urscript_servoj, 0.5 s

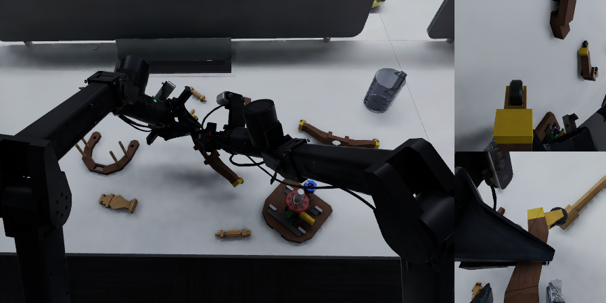R joints 35 118 74 20 -24 37, 437 75 105, 44 80 -41, 41 -58 -70, 40. L joints -12 127 106 -47 42 -36, 470 94 93, 12 -71 -69, 25 -65 72, 18. Camera 4 4 707, 54 2 -84, -1 -100 -3
servoj([0.6144, 2.0635, 1.2875, 0.3454, -0.4253, 0.6479]) # right
rq_move(140) # right
servoj([-0.2030, 2.2089, 1.8454, -0.8258, 0.7389, -0.6227]) # left
rq_move(203) # left

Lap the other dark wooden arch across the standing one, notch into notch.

servoj([0.5955, 2.0033, 1.2250, 0.3420, -0.4423, 0.6386]) # right
rq_move(126) # right
servoj([-0.2041, 2.2102, 1.8465, -0.8187, 0.7454, -0.6238]) # left
rq_move(255) # left
